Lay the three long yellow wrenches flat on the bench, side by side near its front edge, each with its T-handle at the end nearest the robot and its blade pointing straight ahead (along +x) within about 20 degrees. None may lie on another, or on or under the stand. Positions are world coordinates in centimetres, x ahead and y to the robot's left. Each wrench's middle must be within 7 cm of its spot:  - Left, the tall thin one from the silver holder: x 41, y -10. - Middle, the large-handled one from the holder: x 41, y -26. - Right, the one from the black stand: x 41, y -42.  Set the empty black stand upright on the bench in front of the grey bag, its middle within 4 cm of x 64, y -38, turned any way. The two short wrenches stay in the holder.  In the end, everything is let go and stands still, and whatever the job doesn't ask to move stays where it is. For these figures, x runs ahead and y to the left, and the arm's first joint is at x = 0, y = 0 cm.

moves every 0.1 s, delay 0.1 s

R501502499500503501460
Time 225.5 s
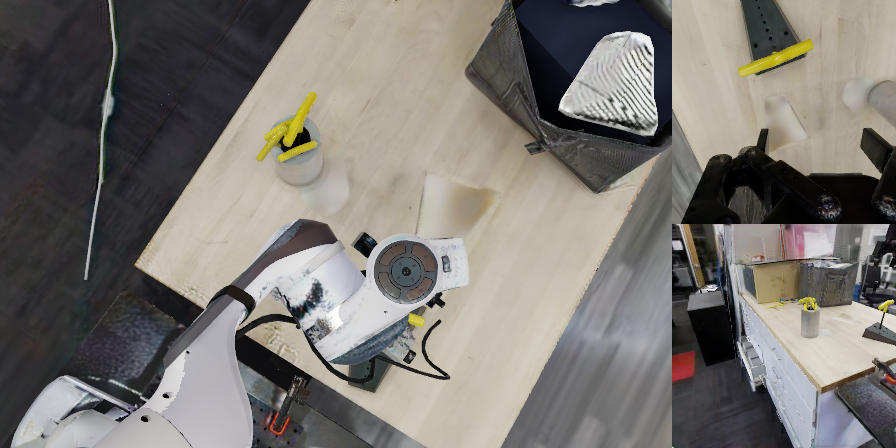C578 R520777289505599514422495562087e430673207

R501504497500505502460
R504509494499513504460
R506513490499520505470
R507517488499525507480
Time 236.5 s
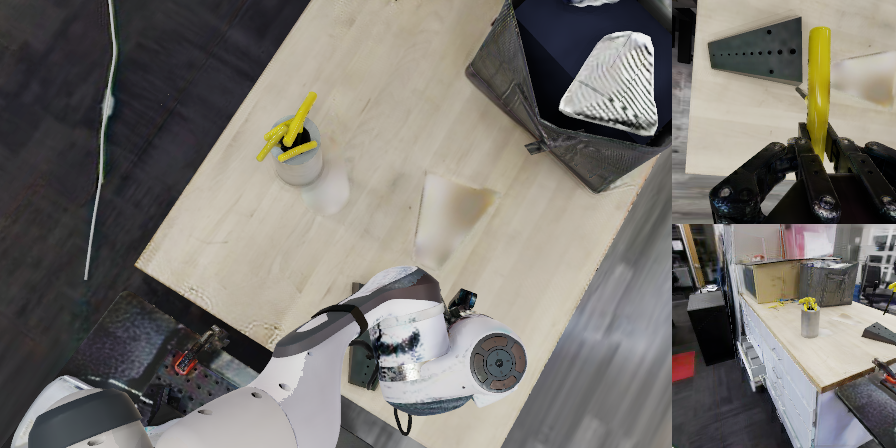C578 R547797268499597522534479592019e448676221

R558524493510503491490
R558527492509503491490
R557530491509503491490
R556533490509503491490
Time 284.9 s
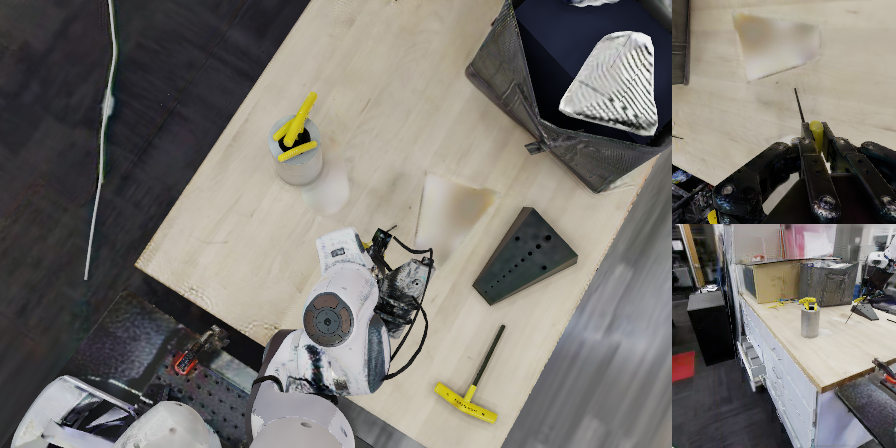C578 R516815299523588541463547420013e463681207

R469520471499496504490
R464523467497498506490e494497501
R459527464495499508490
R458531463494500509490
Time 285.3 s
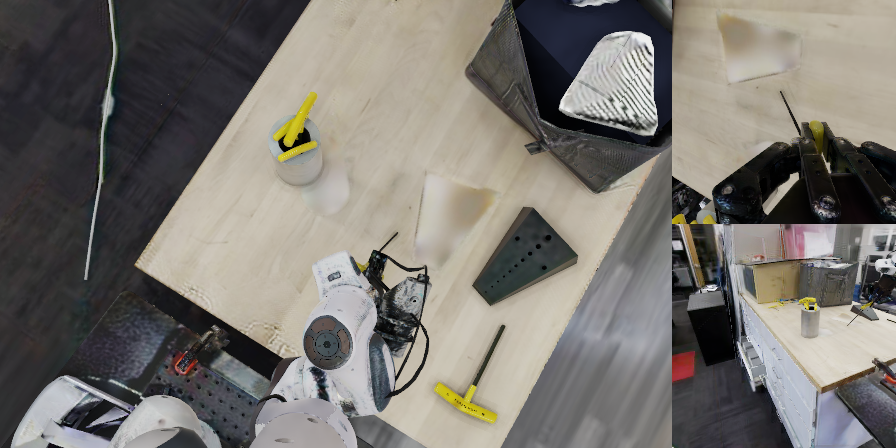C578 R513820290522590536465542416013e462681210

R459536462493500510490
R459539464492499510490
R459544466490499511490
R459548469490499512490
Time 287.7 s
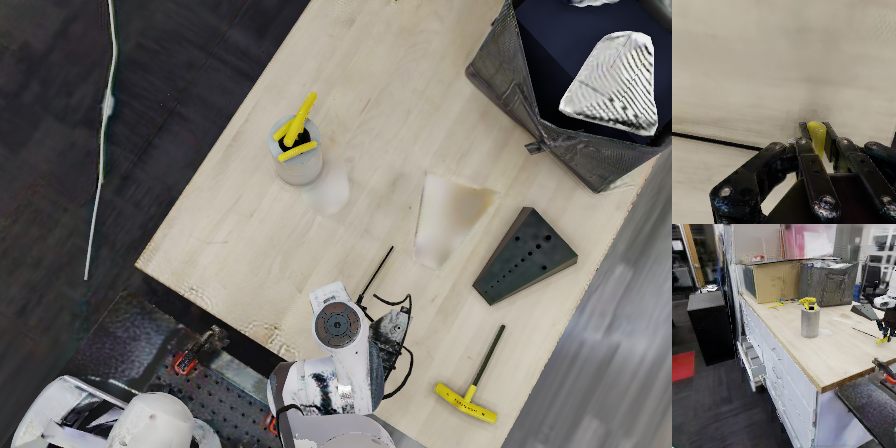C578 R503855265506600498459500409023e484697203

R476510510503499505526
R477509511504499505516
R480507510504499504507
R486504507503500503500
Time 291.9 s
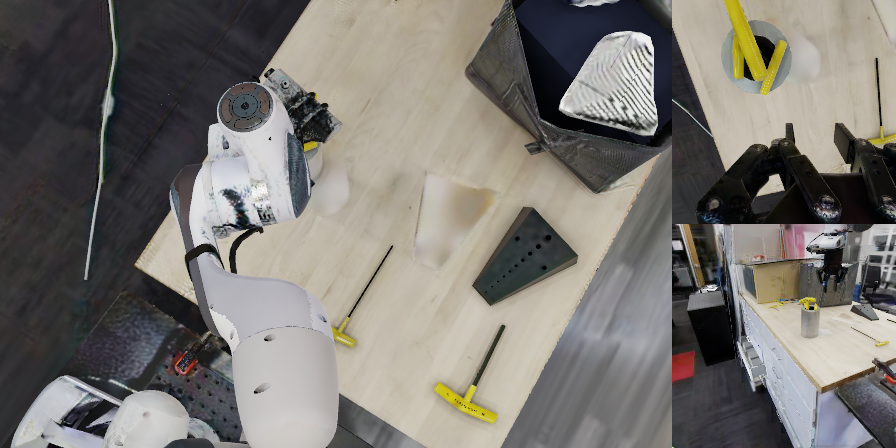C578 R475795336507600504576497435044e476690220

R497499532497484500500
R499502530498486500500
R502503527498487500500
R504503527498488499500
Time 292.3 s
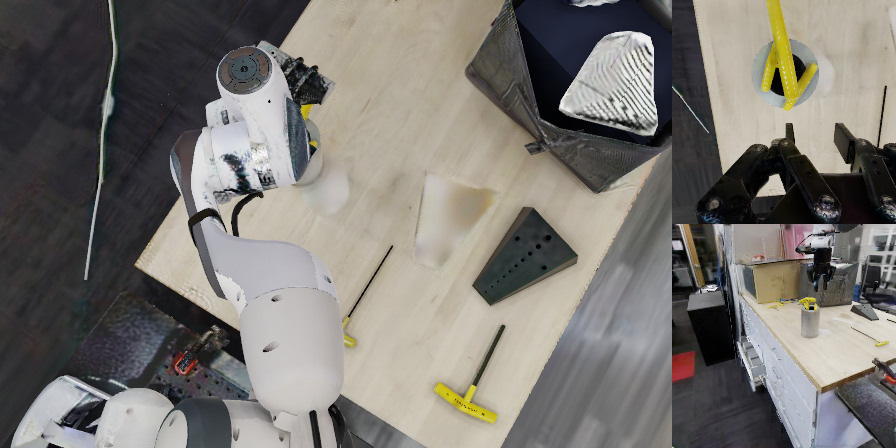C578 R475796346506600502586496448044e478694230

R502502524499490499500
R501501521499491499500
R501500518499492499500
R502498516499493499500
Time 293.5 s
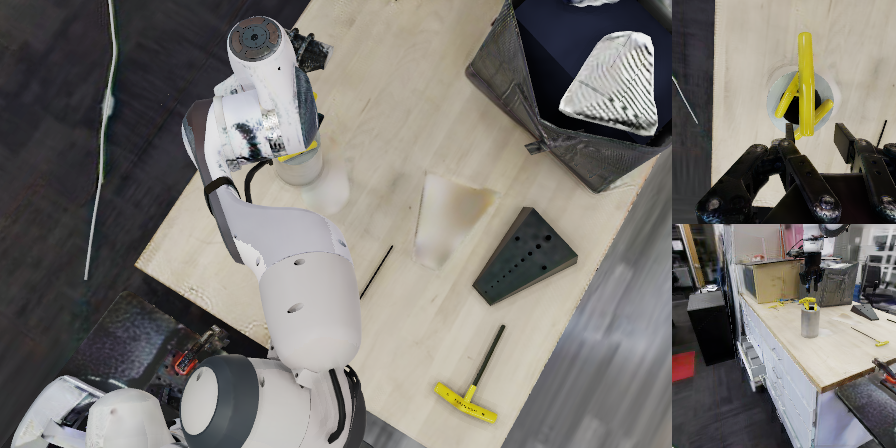C578 R476799356505600502592496461044e482700239

R500494506e502504504
R500494505
R499493505
R499492504
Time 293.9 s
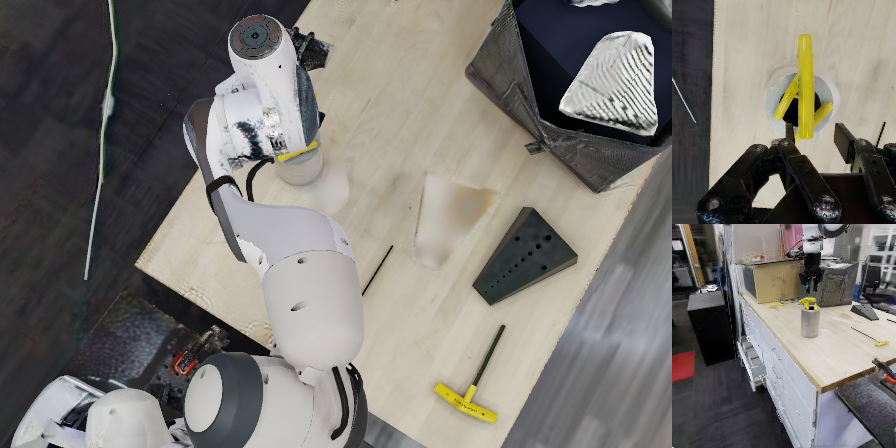C578 R477799356506600502592495462044e482701240

R498493504
R498495502
R499497501
hold
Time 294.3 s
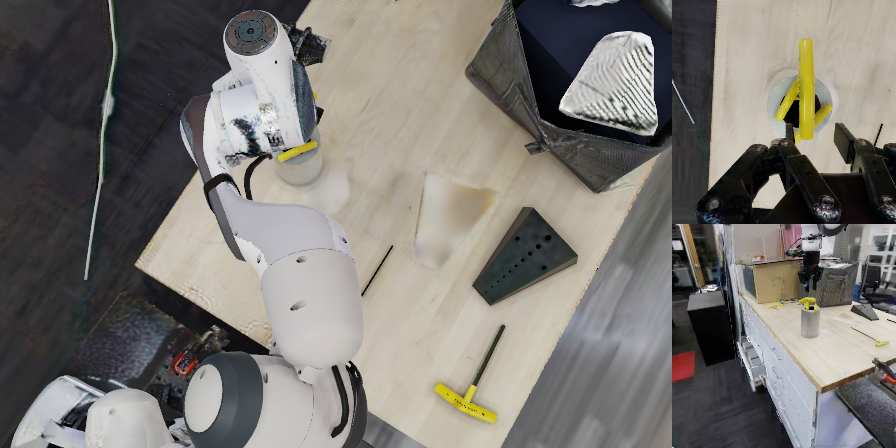C578 R476798357507600502593494463044e482701240

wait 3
R500505499
R501509499
R501519499
R502529499499500500500
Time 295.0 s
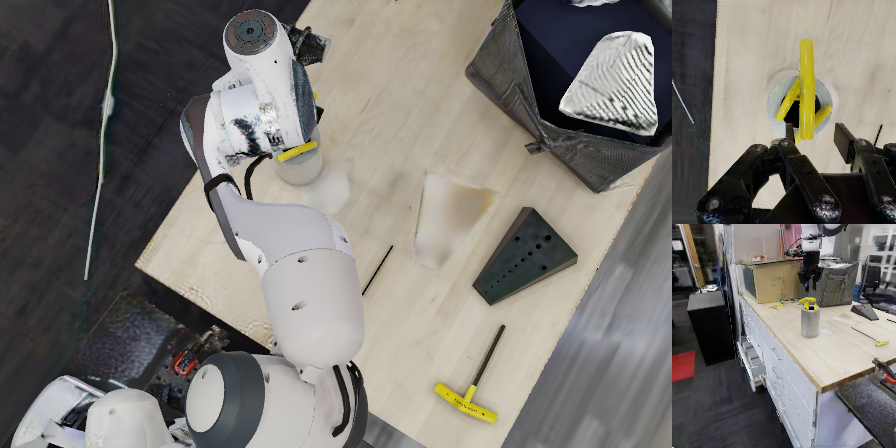C578 R477800357507600502593494464044e483703241

R502536500499499501500
R500539501e511518508
R499533504
R499527505503501501500
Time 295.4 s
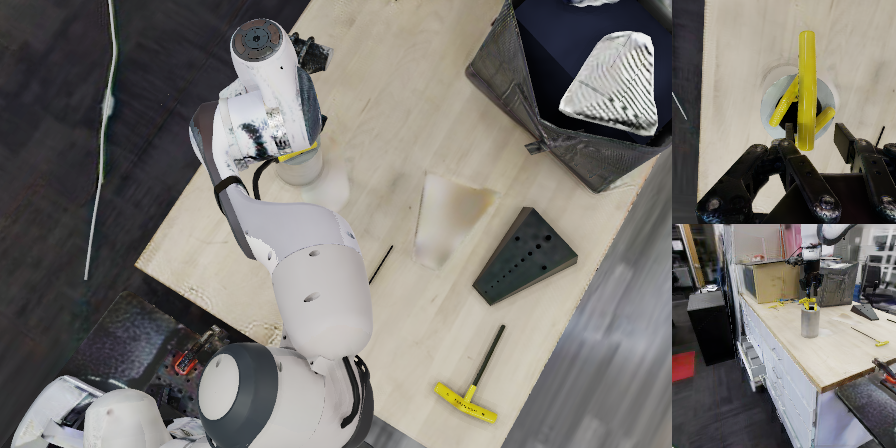C578 R478809356507600499594493466044e486707243

R498517506503501501500
R499509506503501500500
R499504506503501500500
R499502506504502500500
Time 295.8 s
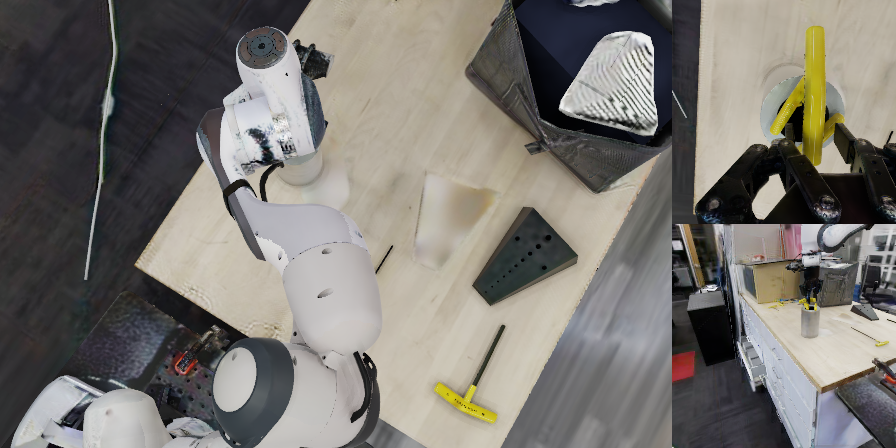C578 R477812356506600499594494466044e487709243

R500501506504502500460
R500501505503502499460
R500502502502501499460
R500501500501501499470
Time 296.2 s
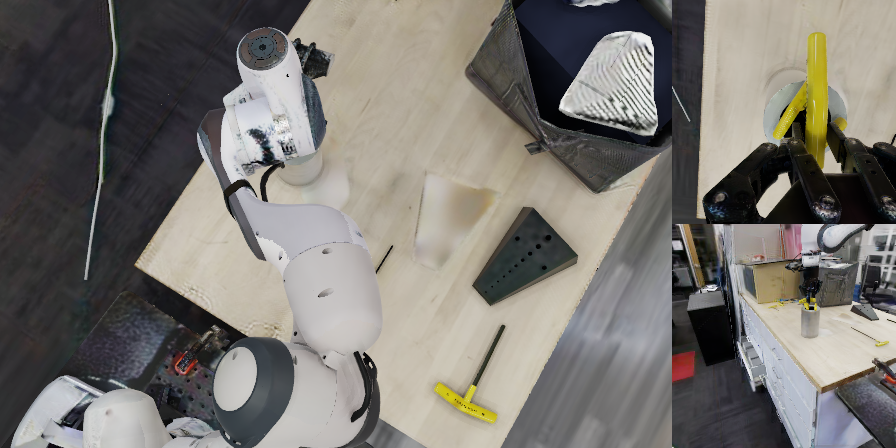C578 R477813358505600501593495465020e487709243

R501500499501500499480
R501500499501500499481
R501500499500500499482
R501500499500500499482
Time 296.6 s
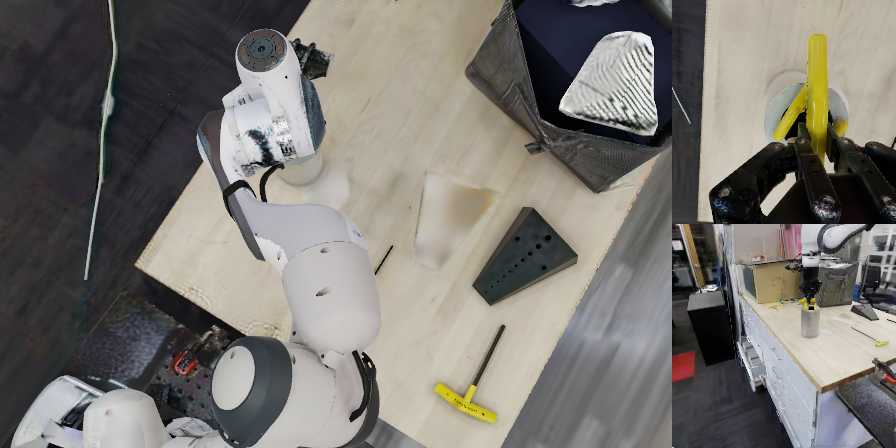C578 R477813358506600502593495465019e487709243

hold
hold
hold
hold
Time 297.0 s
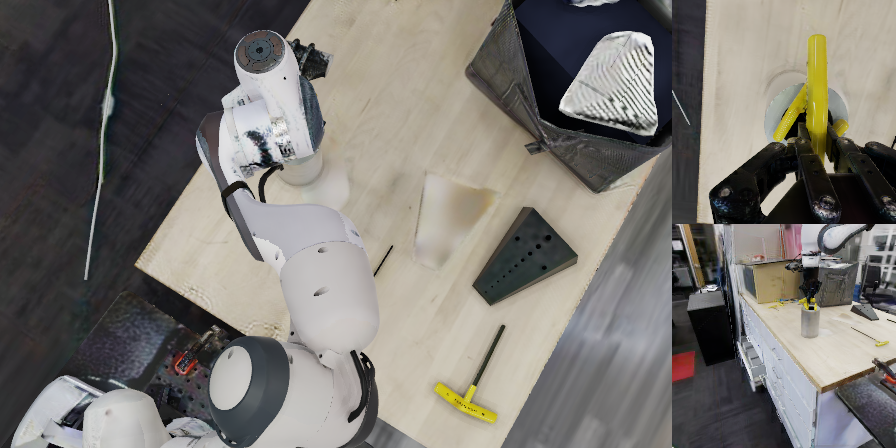C578 R477812358507600502593494465019e486707243

R501493499
R501487500
R502469503
R502451506
R502433509
R501423509e492487495
R501418510497498502490e492490499
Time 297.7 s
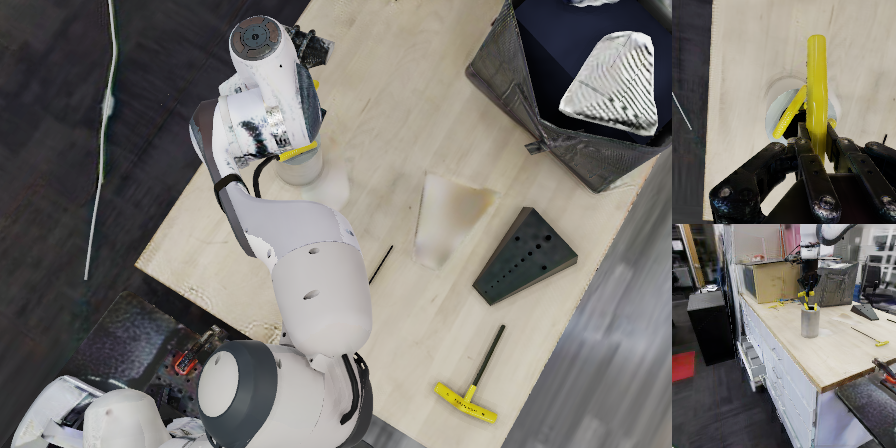C578 R478799361509600504593493463019e483704243

R501418512497498503490
R501419514497498504490
R501419516497498504490
R499432514497497504490
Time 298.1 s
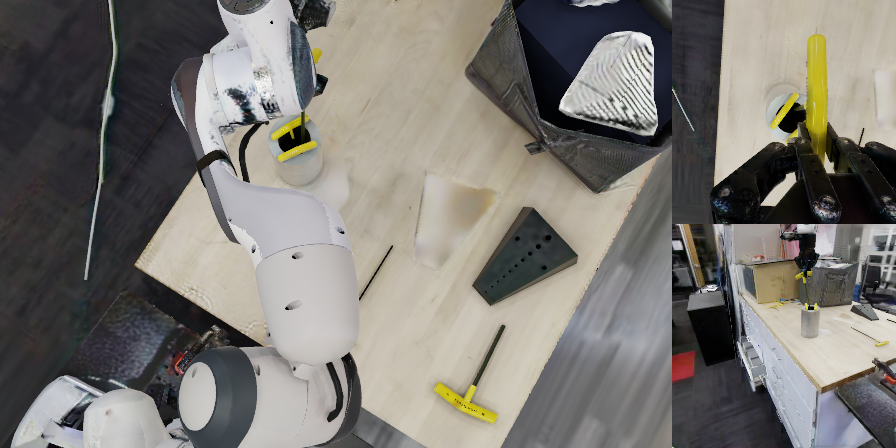C578 R480774367511599504592492462019e479701244

R498444511497497505490e495508520
R497465504496497505490e500510515
R497481500496497506490
R498493498497497506490
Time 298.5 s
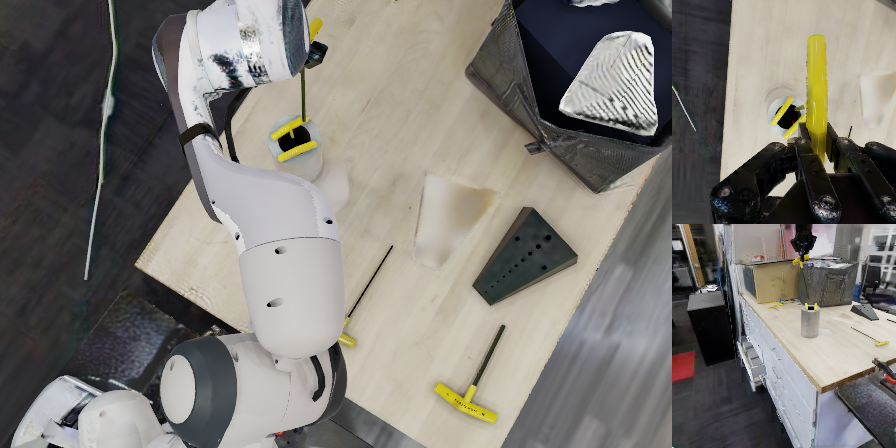C578 R480763370512599504592490462019e476700247

R498498498497497506490
R498498497497497506490
R498497497497497506490
R497497498498498505490
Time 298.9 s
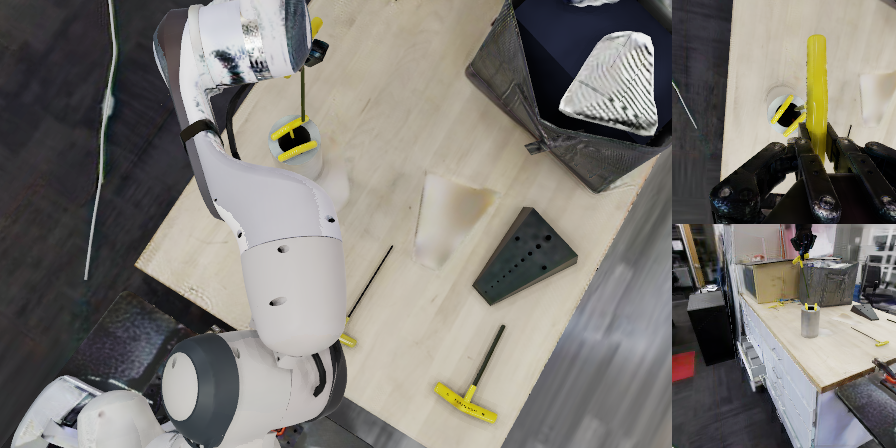C578 R480763369509600502593492464019e477701248

R497498499499499504490
R497499500
R498500500
hold
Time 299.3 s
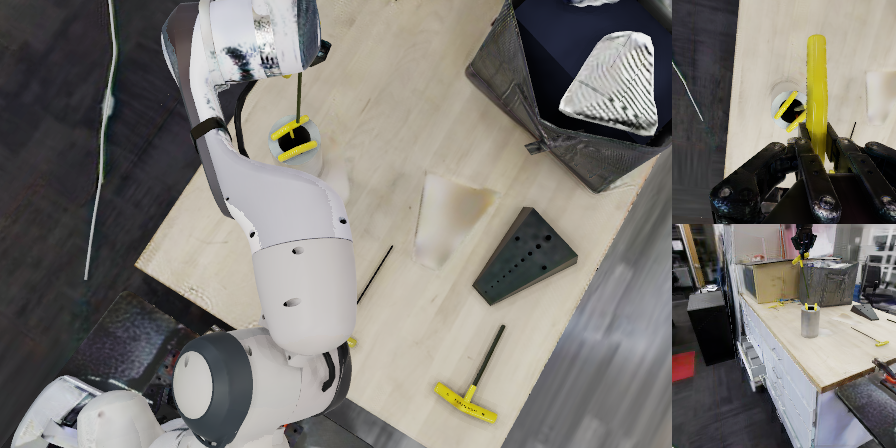C578 R480763369505600502593496464019e478703249

hold
hold
R501499499
R502499498
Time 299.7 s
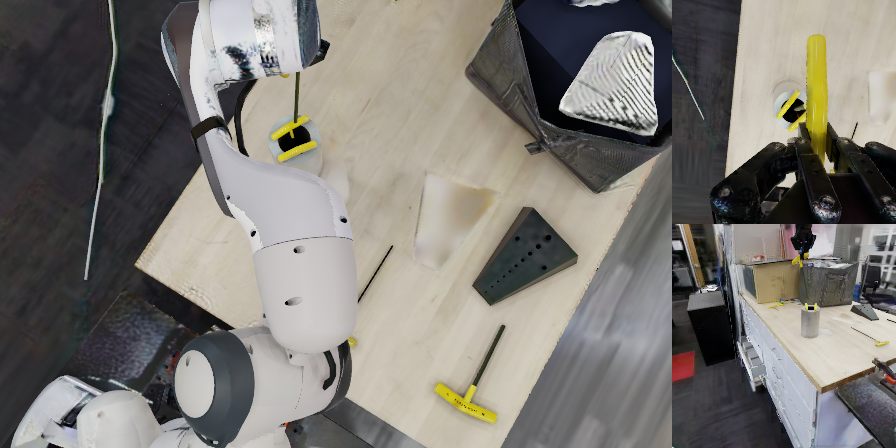C578 R479762369505600502593496465019e478703249

R502499498
R502499498
R502499498
R502499498
R502499498
R502499498
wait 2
R500502499
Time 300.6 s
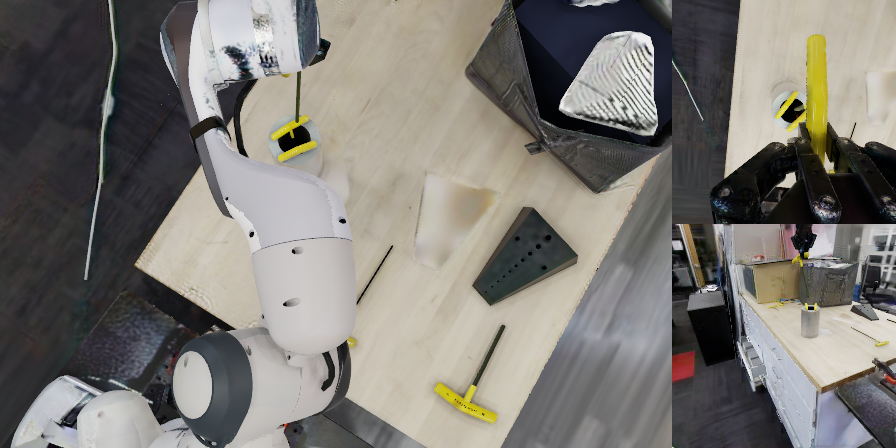C578 R480762369506600502593495464019e478703249

R499502499
R499502499
R499502499
hold
hold
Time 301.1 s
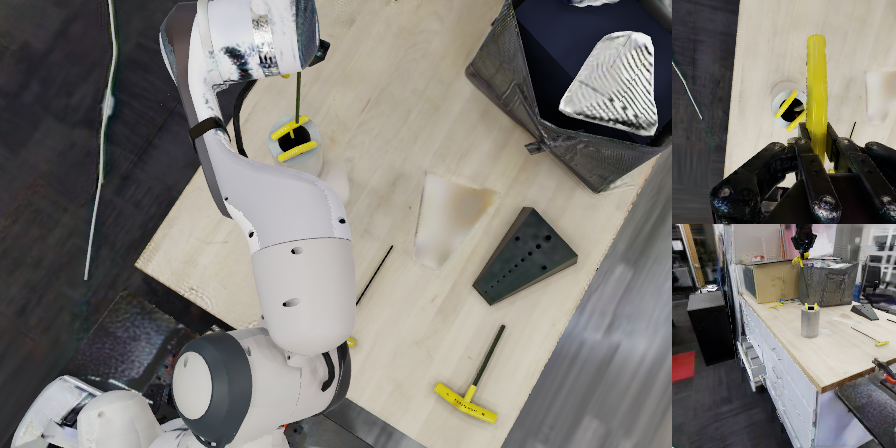C578 R479762369506600501593495465019e478703249

hold
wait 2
R504501499501502499490
R508502496501505499490
R519504489502511498490
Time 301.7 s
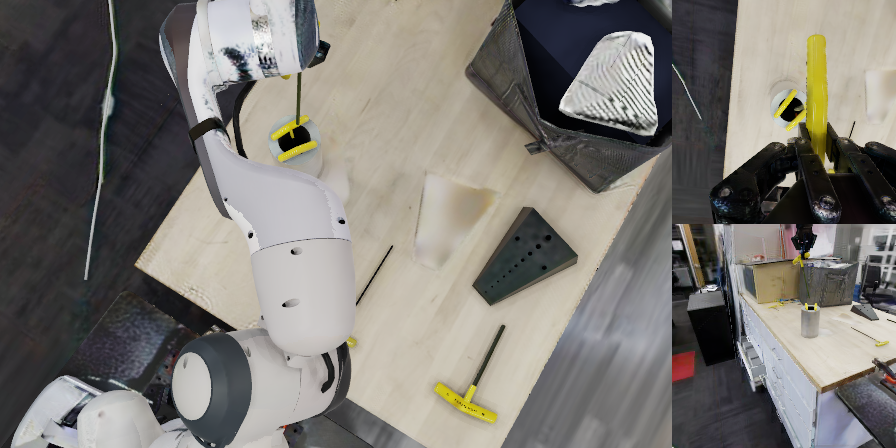C578 R480762368507600501593494463019e478702247

R528506484503516497490
R535508480505519497490e512494470
R537510477506521497490e513493466
R536511475507522496490
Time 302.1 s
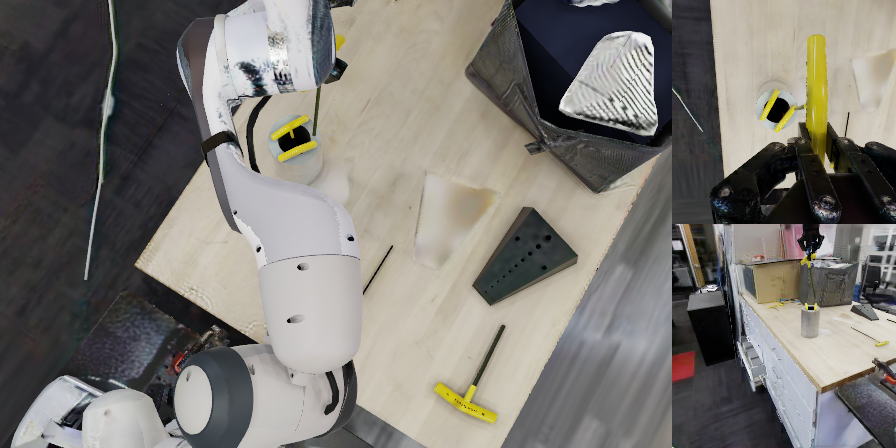C578 R492765360510599501582492444019e480700240

R534512475508522496490
R532513475508522495490
R530514474508523495490
R529515474509523495490
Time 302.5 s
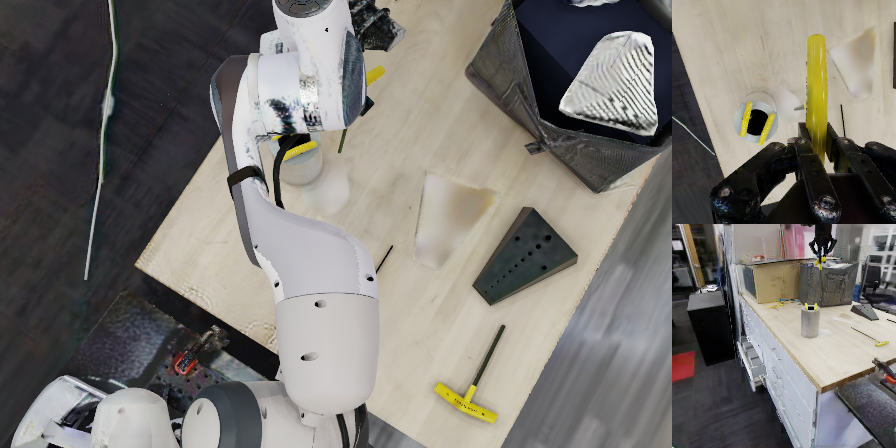C578 R502769352513599503568493427019e482698231

R528515473509523495490
R527516473509522495490
R526516472509522495490
R524517473510522496490
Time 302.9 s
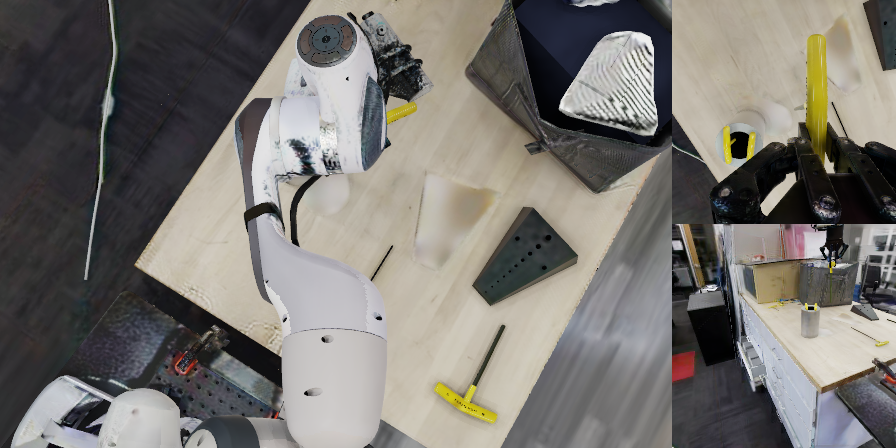C578 R513776341519598505545496411019e482695220

R523518473510522496490
R522518472510521496490
R521519472511521496490
R520519473511521496490
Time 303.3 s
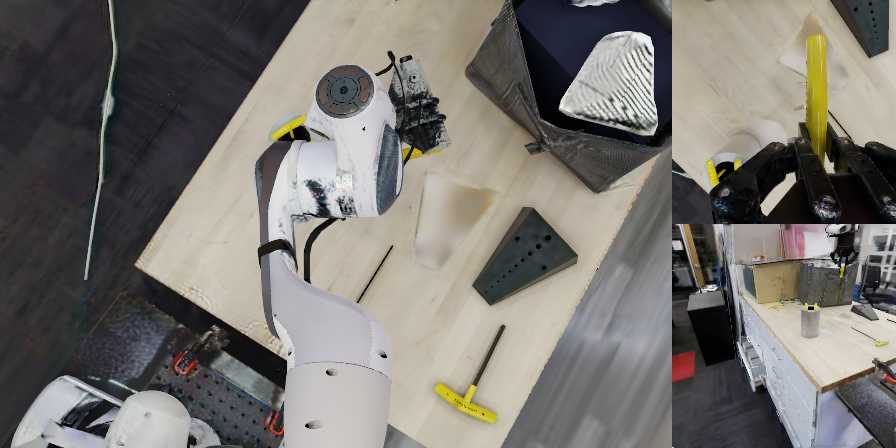C578 R521783330523597507522501403019e481693212

R519519473511521496490
R518519473511521496490
R518519474511520496490
R519520474512520496490
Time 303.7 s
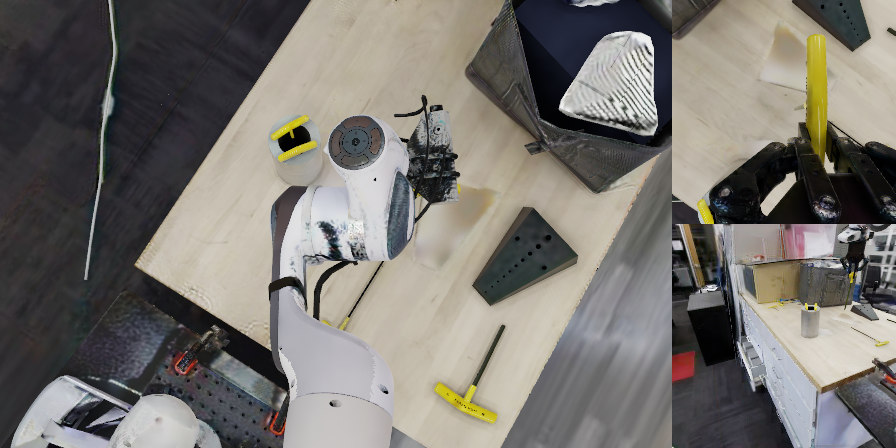C578 R527789321526596508502508400019e479692205

R519521474512520497490
R520522474512520497490
R520521474513520497490
R520521475513520497490
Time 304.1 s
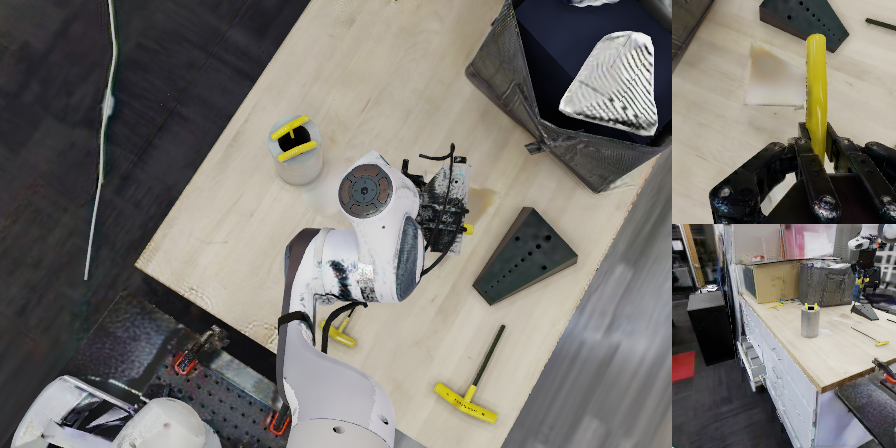C578 R535798308531594510477518404019e476691199

R519520475513520497490
R519520475513519497490
R519520476513519498490
R516520475513518498490
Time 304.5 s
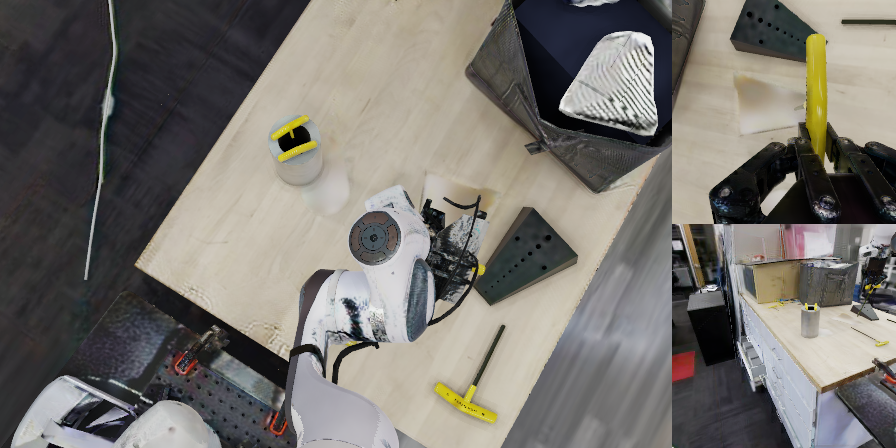C578 R541805299535593512459527413019e475690196

R514520475513517498490
R504520474512514498490
R496519474510511498490
R484517474507506499490
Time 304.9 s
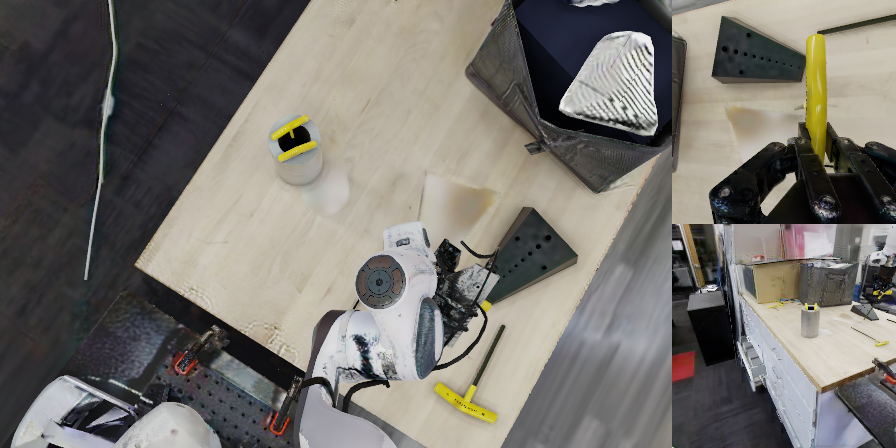C578 R545813287539591513445535424019e473690194

R476514474505502500490
R471513474502500501490
R468514472500499501490
R465517471498498502490
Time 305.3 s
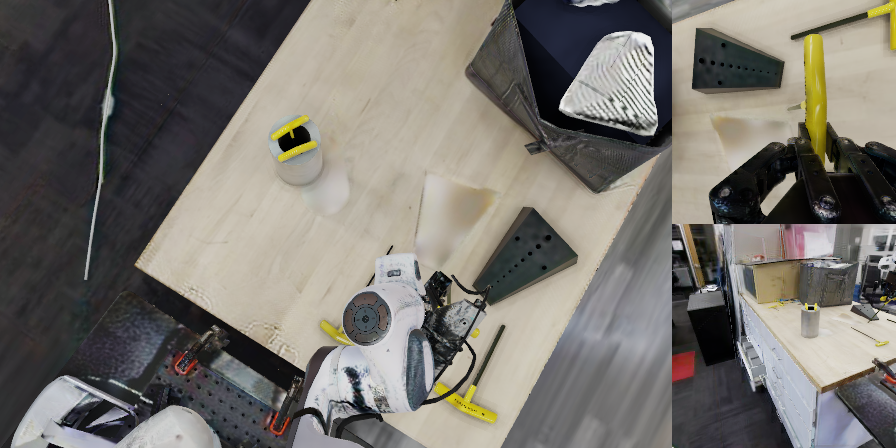C578 R539818277538591513441535427019e469688191

R464519472497498503490
R466521474497498504490
R467523475496498504490
R467528475495497505490
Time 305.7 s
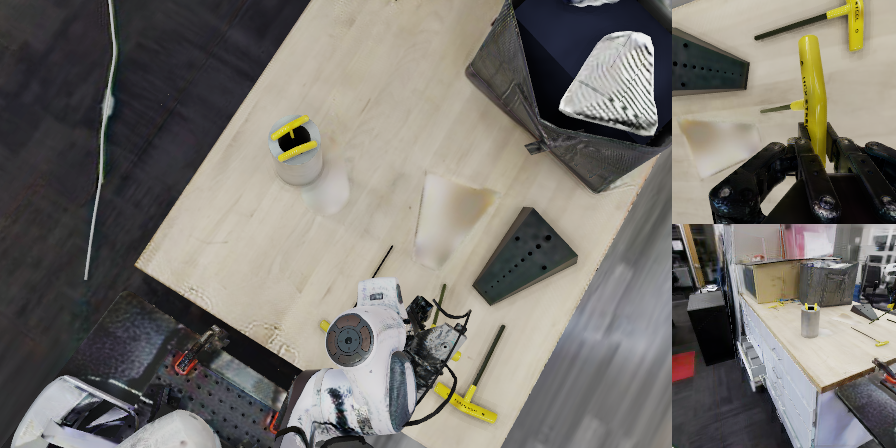C578 R531824266535593508440529425020e466686191

R467533474495497506490
R468538475494498506490
R470541477493498507490
R472544483493498507490
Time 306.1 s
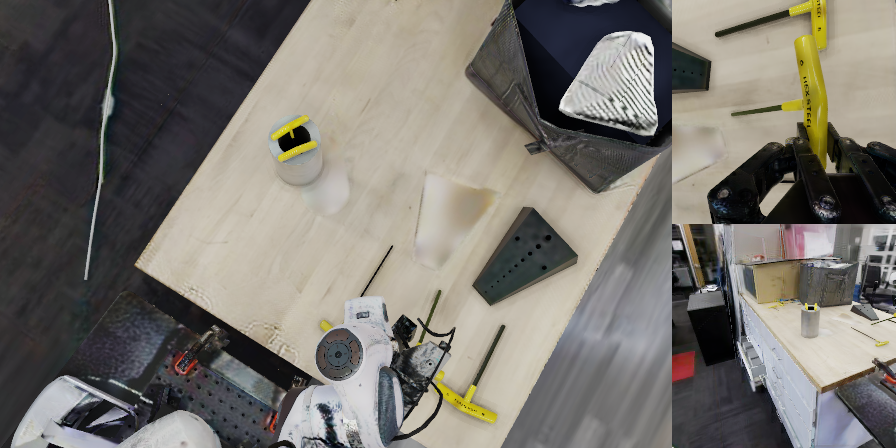C578 R524833257530595502439521424022e467687190

R475545489493498508490
R481536498496498506490
R485535503498498506490
R489532507498497505490
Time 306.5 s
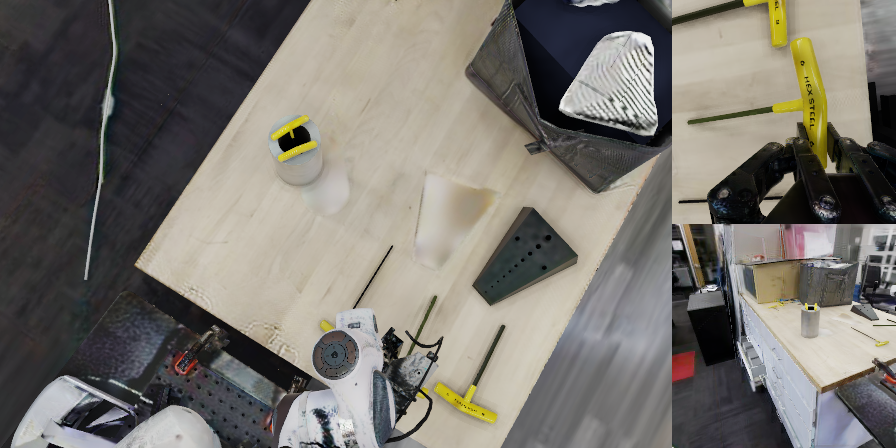C578 R518843250524597493438510423022e473691189

R493532508499497505490
R495528511499498504490e531533485
R496526512500498504490
R496524512500498504490
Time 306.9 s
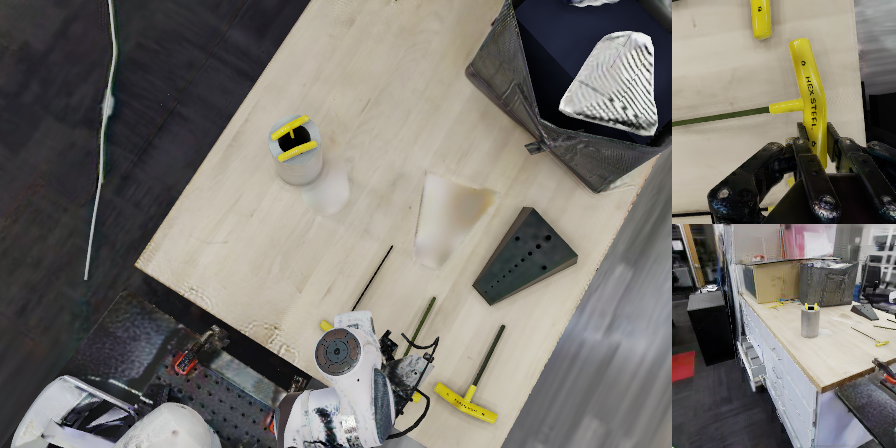C578 R517849248521597489437505422022e478696187

R497522512500498503490
R497521512500497503490
R498520512500497503490
R498520512500497503490
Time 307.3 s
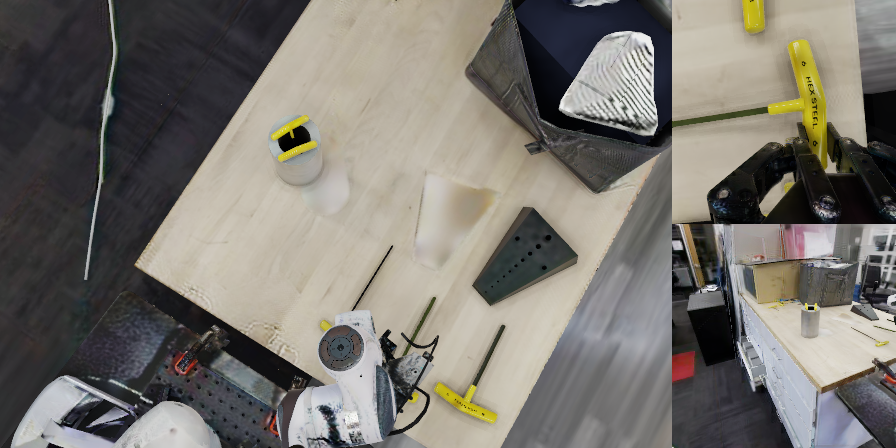C578 R516852248519597488437503422023e481699186

R499517512501497502490
R499516512501497502490
R499515512501497502490
R499514512501498502490
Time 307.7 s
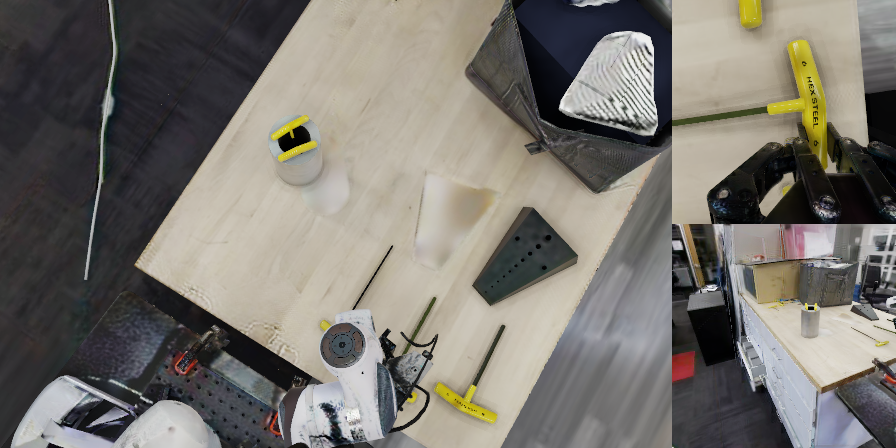C578 R516854248519597487437501422023e483700186

R499513512502498502490
R500512512502498502522
R500512512502498502522
R500511512502498502522
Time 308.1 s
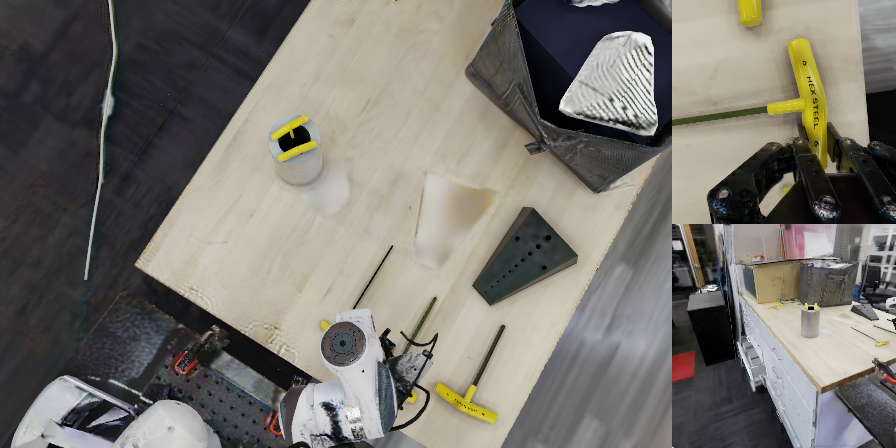C578 R516855248518597486437500422036e484702186

R499509513502497501514
R498507512502497501500
R498504508
R499501504
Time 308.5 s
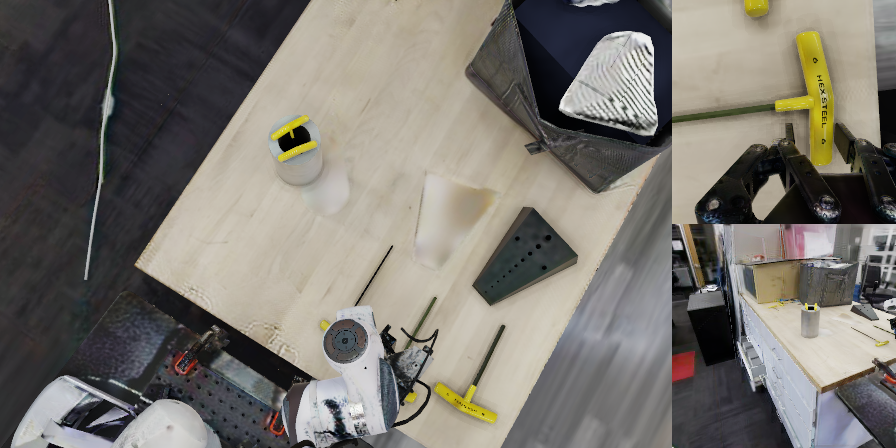C578 R516858251517598488438501421045e486705185

hold
R500497499
R500497498
R500497498
